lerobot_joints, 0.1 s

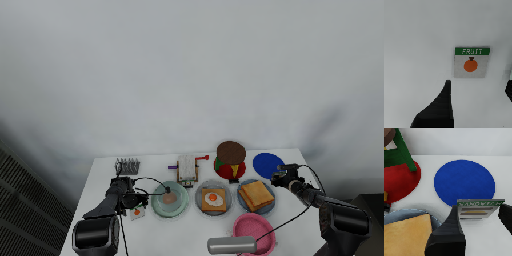R joints -18 99 -41 -48 -20 33, 410 -371 86, 77 1 -64, 2 -100 2, 61. L joints 5 98 -56 -2 50 -13, 298 317 61, 0 -1 -100, 31 -95 1, 80. Camera -101 59 959, 70 -2 -71, -5 -100 -2
{"right_j1.pos": -18.4, "right_j2.pos": 98.9, "right_j3.pos": -40.9, "right_j4.pos": -48.1, "right_j5.pos": -19.9, "right_j6.pos": 33.2, "right_grip.pos": 61, "left_j1.pos": 4.5, "left_j2.pos": 98.1, "left_j3.pos": -56.1, "left_j4.pos": -1.9, "left_j5.pos": 50.4, "left_j6.pos": -13.3, "left_grip.pos": 80}

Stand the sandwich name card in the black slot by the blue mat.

{"right_j1.pos": -19.9, "right_j2.pos": 101.5, "right_j3.pos": -42.2, "right_j4.pos": -49.5, "right_j5.pos": -22.2, "right_j6.pos": 32.7, "right_grip.pos": 20, "left_j1.pos": 4.5, "left_j2.pos": 98.1, "left_j3.pos": -56.1, "left_j4.pos": -1.9, "left_j5.pos": 50.4, "left_j6.pos": -13.3, "left_grip.pos": 80}
